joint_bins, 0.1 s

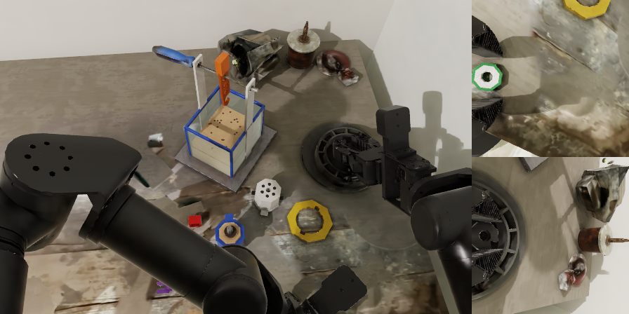R joints -30 -18 23 -90 -24 54 3, 640 -118 52, 71 33 -62, 42 -91 0, 35. L joints 95 158 60 -124 122 14 60, 261 -53 17, 25 -26 -93, -71 -71 0, 54. Camera 150 59 777, 50 8 -86, 15 -99 0

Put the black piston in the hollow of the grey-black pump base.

128 128 128 128 128 128 128 0 123 128 126 129 123 139 116 121
